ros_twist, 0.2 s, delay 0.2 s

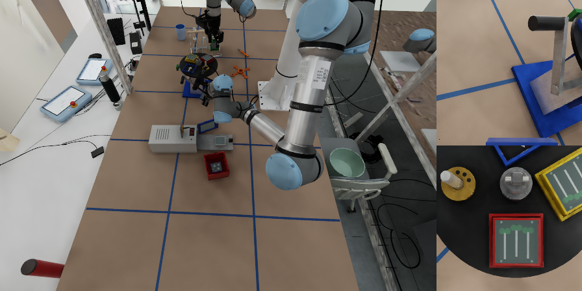R 430 -121 282, 0 1 -100, 68 -74 0, 67. L 456 230 203, 29 -57 -77, -40 -80 44, 56. Camera 377 1107 1048, 1 -55 -83, -100 -3 1

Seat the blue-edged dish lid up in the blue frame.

right_twist: {linear: {x: 0.000, y: 0.000, z: 0.000}, angular: {x: 0.00, y: 0.00, z: 0.00}}
right_gripper: {position: 0.067}
left_twist: {linear: {x: -0.066, y: -0.151, z: 0.171}, angular: {x: -0.58, y: -0.28, z: -0.35}}
left_gripper: {position: 0.016}
